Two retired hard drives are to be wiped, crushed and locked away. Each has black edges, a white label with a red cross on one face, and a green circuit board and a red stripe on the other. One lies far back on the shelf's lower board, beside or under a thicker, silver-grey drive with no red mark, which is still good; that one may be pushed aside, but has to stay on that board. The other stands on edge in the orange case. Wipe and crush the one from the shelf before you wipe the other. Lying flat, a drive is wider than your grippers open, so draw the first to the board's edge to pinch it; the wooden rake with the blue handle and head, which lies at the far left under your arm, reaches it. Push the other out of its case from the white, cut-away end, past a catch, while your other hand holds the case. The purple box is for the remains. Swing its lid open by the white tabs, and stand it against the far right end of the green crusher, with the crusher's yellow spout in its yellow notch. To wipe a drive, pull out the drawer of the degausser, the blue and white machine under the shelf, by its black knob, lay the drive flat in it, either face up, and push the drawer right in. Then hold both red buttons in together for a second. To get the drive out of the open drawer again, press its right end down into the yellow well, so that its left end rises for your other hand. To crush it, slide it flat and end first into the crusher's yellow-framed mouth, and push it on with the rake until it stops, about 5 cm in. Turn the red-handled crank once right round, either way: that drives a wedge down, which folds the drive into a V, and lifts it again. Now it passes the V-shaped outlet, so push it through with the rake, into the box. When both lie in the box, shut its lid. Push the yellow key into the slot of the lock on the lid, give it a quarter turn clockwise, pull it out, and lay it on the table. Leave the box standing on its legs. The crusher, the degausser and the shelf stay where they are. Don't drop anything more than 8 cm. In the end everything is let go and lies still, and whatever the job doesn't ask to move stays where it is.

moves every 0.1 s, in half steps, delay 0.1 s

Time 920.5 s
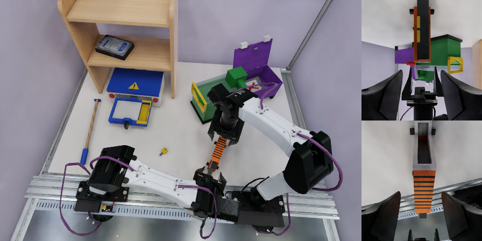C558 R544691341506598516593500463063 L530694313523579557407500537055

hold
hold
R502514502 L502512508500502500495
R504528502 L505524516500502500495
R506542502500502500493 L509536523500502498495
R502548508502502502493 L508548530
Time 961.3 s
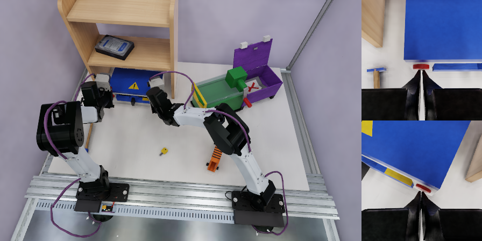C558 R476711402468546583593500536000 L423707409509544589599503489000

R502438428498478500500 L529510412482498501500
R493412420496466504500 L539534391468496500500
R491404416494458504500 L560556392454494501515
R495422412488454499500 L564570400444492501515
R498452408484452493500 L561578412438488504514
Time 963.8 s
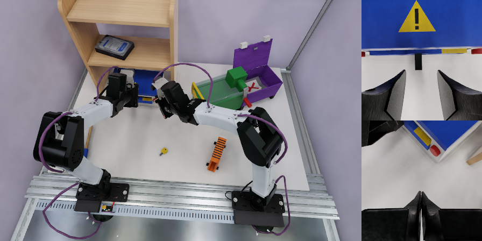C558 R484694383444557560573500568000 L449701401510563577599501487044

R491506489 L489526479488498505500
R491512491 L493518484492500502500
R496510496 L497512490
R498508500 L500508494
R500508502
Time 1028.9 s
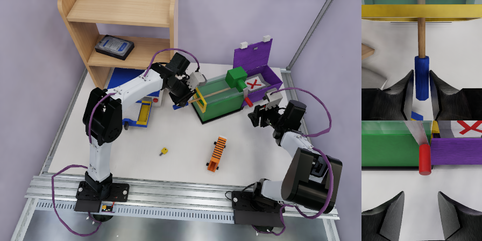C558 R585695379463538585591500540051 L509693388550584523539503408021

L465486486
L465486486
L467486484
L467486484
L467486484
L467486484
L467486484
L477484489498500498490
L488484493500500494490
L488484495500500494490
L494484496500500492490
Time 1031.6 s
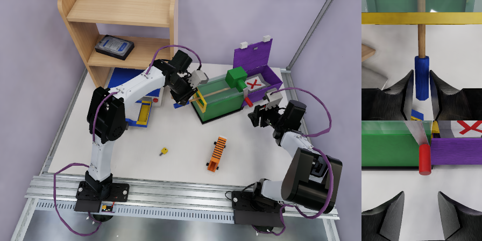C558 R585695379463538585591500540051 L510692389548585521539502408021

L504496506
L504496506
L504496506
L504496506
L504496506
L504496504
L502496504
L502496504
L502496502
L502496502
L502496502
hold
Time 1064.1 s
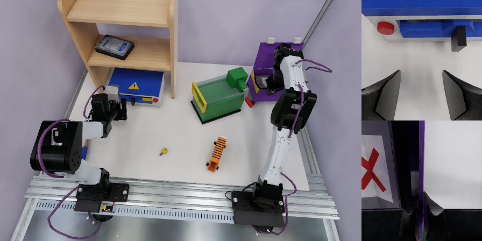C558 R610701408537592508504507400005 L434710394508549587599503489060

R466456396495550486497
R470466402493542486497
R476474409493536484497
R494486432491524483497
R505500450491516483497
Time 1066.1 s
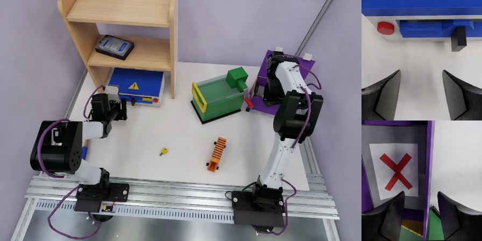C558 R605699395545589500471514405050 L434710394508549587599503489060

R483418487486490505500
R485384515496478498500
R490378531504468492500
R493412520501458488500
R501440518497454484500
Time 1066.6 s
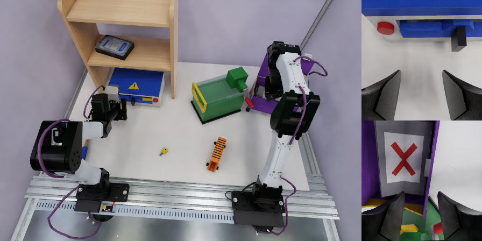C558 R602687397546589501482511402050 L434710394508549587599503489060

R508452526501450480500
R512444537509450479500
R513434549515448477500
R511424555521448479500
R511414555523448477500
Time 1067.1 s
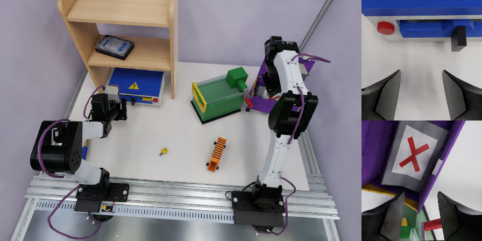C558 R602684400551585510512505401050 L434710394508549587599503489060

R511406555527446478500
R509402554527446476500
R509402554529446478500
R508402558529446478505
R506404560529446478505
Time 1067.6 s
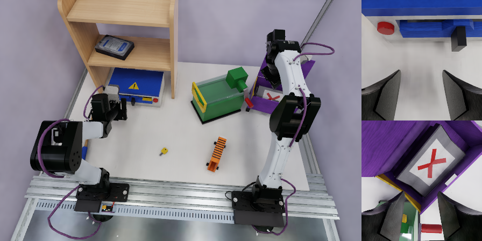C558 R604678406553579530543506410051 L434710394508549587599503489060

R504402562529446480505
R500402562529444482500
R500398560531444484500
R502396560531442484500
R504392558531442484500
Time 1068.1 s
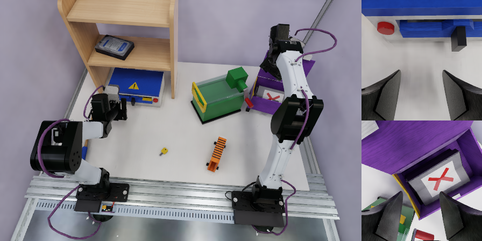C558 R605672413548572549569503428056 L434710394508549587599503489060

R502390560533442484500
R508386558533444484500
R510380560535444484500
R508372560537442484500
R506366564541442483500
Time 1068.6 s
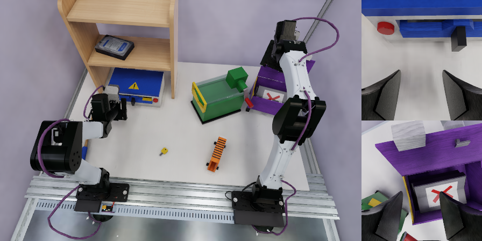C558 R605667420535568564589498454056 L434710394508549587599503489060

R503384554537456488500
R503408542532470494500
R502426532528482498500
R504436528524490501500
R508438526524494501500
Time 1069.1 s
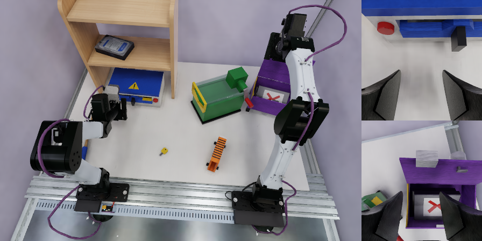C558 R605659424524563574596496472056 L434710394508549587599503489060

R510438525524496501500
R509446521522496501500
R507460516516498501500
R501476510510498501500
R498484504506500500500
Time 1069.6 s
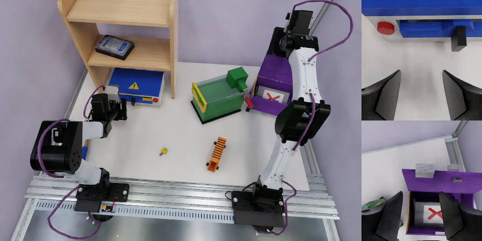C558 R606653427522556580597499474056 L434710394508549587599503489060

R496492500
R498498496
R498500496
R498500494
R498502494
R498502494
R500502494
R500502494
R502502494
R502502494
R502500494
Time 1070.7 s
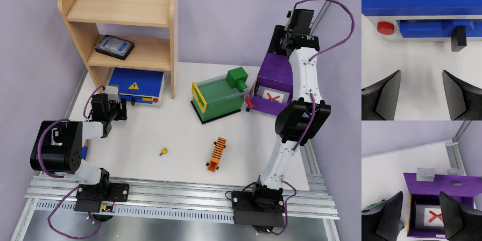C558 R606652428522554581597499474056 L434710394508549587599503489060

R500498496
R500494496
R500494496
R502496498
hold
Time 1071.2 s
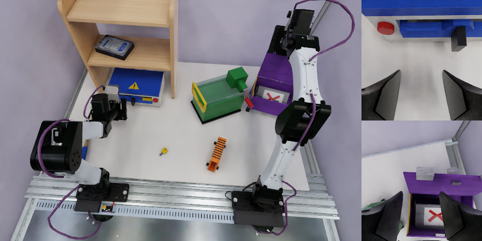C558 R606651428522554581597499474056 L434710394508549587599503489060

hold
R500504500
R504508508498504502500
R511512513498506502500
R515516521496510502500
R518522531496512502500
R517540541494508502500
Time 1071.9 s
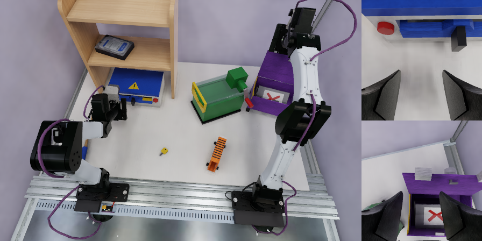C558 R607649428524553581596500472056 L434710394508549587599503489060

R517560543490506503500
R517566545490504503500
R517560547494502502500
R514546535
R511534523
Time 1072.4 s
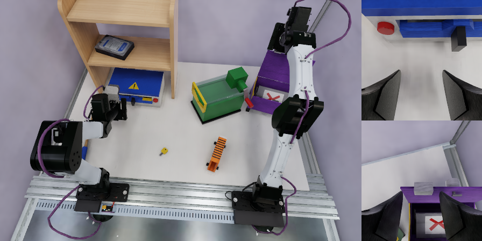C558 R609654434526555580595499470056 L434710394508549587599503489060

R509522517498502502470
R509516515500502502470
R509520515498502502477
R507526516
R505526514
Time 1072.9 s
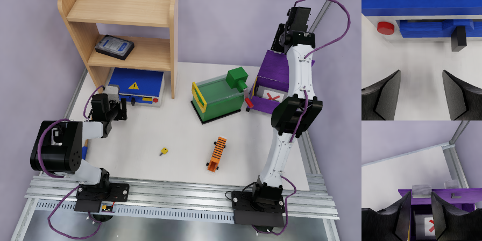C558 R610655435527554579595499469030 L434710394508549587599503489060

R505526512
R493522480496500502506
R483520451
R473522421
R463520394490500503500
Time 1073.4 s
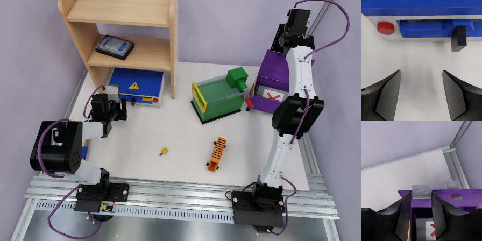C558 R610655435527551582595501469030 L434710394508549587599503489060

R461532388486500501500
R463542384484502501500
R465554384484502501500
R467564386484504499500
R469574392484504499500
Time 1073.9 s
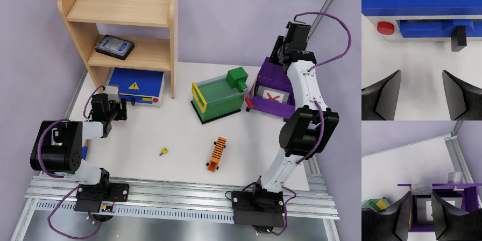C558 R604657419525550583595503470030 L434710394508549587599503489060

R472584398484504499500
R474592407486504499500
R477600413486504499500
R479608423486504499500
R482612431488504499500
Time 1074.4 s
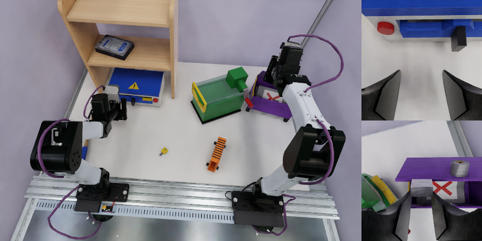C558 R599668403525552582595502470030 L434710394508549587599503489060

R487610445490504499500
R491596456
R497552476
R499530488508502496500
R501524490508502494500
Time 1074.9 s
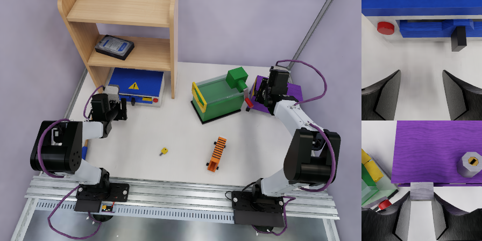C558 R596689394524559577595501469030 L434710394508549587599503489060

R501518490508502494500
R502520492506502494500
R504520492504504496500
R504522492504504496500
R502520492502504496500
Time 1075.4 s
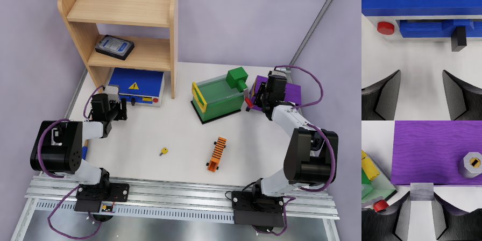C558 R596693394524556579595502470030 L434710394508549587599503489060

R502518494
R502516492
R504518492502504496500
R502520492502502496500
R502520492
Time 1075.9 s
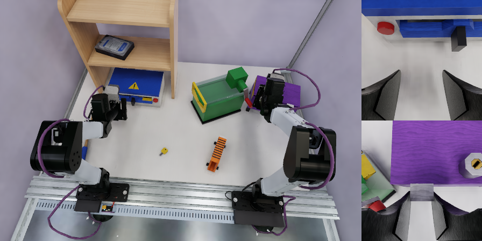C558 R596697394524556579595502469030 L434710394508549587599503489060

R502516492
R502510492
R500510492
R500510492
R500510492
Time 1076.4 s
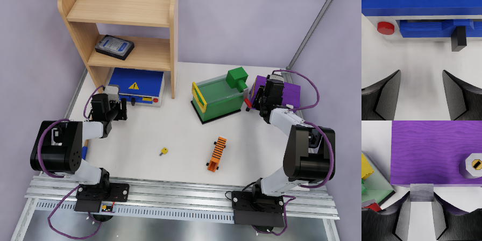C558 R596698394524556580595502469030 L434710394508549587599503489060

R499510490
R499510490
R500510492
R500510492
R499510490
R499510490500502496527
R499510490500502496527
R499508490500502496521
R500500494
R500494498
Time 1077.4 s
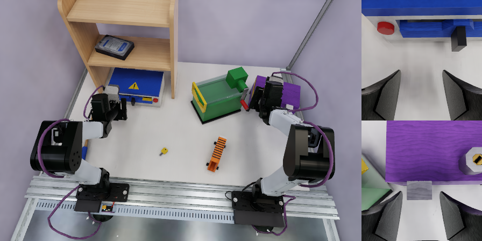C558 R597700393526556579595501468057 L434710394508549587599503489060

R498490500
R496490500
R482458471
R468422442500500500500
R446414431492502504500
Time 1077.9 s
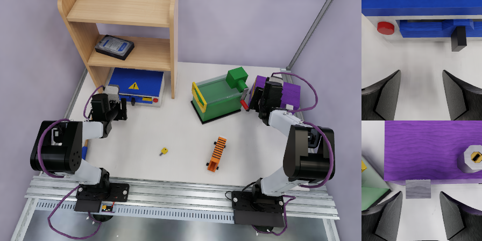C558 R596698392527556579595500468057 L434710394508549587599503489060

R434426434485506509500
R428460442471510514500
R449490457469510512500
R449498453467514512500
R445502451467516514500
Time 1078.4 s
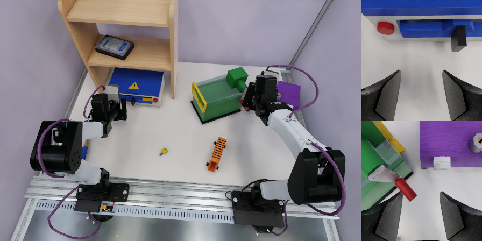C558 R582684384523559577595504468057 L434710394508549587599503489060

R427496450465516514500
R441496459471512512500
R445502455469514512500
R447510451467516512500
R431508450465518512500
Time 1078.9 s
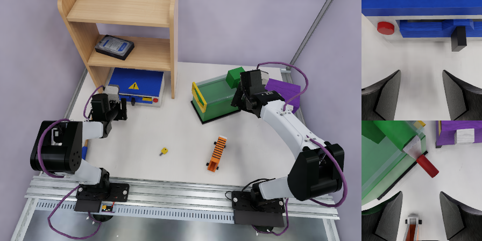C558 R569683379521571567593507464057 L434710394508549587599503489060

R441506457471514510500
R445506455471516510500
R447506451469518510500
R431502450467516512500
R441502455471512510500
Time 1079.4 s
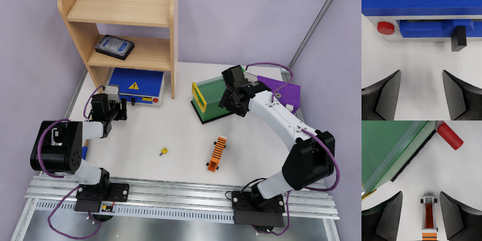C558 R555683373518581556590509458057 L434710394508549587599503489060

R441504452469514510500
R441504448465514512500
R425502446463514514500
R437504450467512512500
R439504446467512512500
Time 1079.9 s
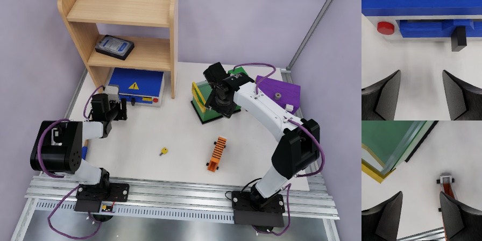C558 R540683369514589544587510453057 L434710394508549587599503489060

R438502444465514512500
R424498442463514514500
R439500448467510510500
R440504444465512510500
R440502442463512510500
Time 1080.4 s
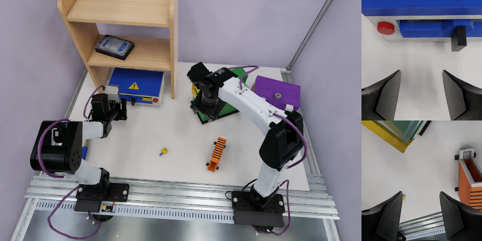C558 R526683364507594532584511447057 L434710394508549587599503489060

R426498442461514512500
R439500448465510510500
R440510444464510508500
R442518441462512508500
R432522440461512510500
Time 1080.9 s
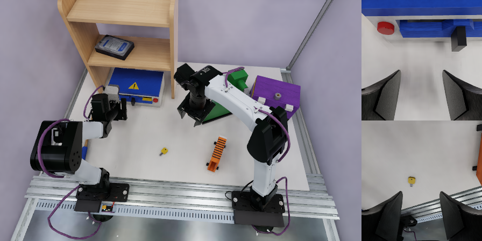C558 R512684359500598519581511442057 L434710394508549587599503489060

R445520449466510508500
R451534453468510506500
R455544457470510506500
R449556459470510508500
R460552462474508506500
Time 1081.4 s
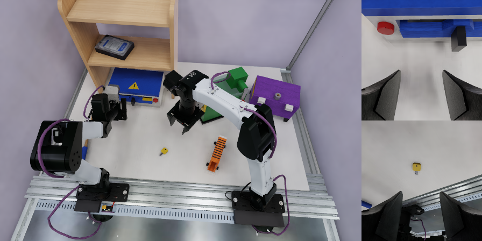C558 R501690353494600507578509438057 L434710394508549587599503489060

R466566464474506504500
R470574466476506503500
R468584468476506503500
R474574470478506503500
R474566472480504503500
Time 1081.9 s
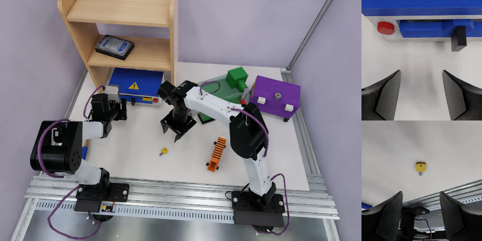C558 R494702350491600499576507435057 L434710394508549587599503489060

R478552475482504503500
R480546475482504501500
R486546473482504499500
R492542470480504497500
R498538472482504497500
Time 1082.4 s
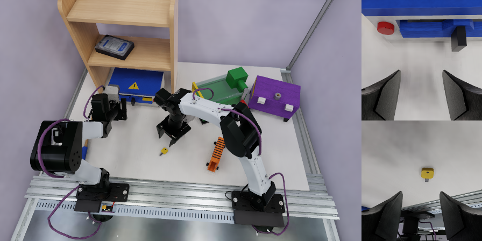C558 R488710349487599496574508434057 L434710394508549587599503489060

R500532474482502497500
R502530474482502497500
R502530472482502495500
R502530472482502495500
R504526472484502495500
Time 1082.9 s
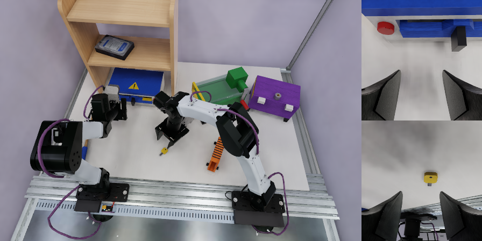C558 R486714349485599495574508433057 L434710394508549587599503489060

R508522471484502495500
R510516473484502493500
R512514473484502493500
R513512475484500493500
R513510475486500493500
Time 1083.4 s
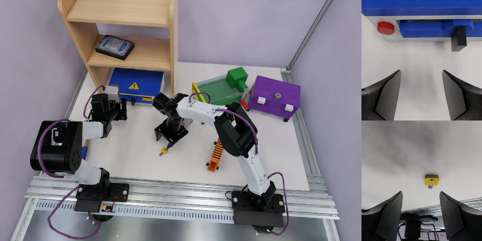C558 R486716349484599494573508432057 L434710394508549587599503489060

R511510477486500495500
R511504481490500495500
R507498488494500496500
R506498494
R502498498
